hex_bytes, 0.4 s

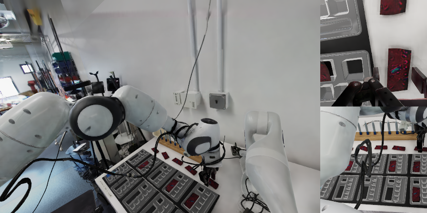R 158 622 496, -2 100 -2, 80 3 60, 53. Camera 644, -5 34 94, 99 16 0

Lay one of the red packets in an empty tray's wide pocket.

80080580A7F87FD7F7622
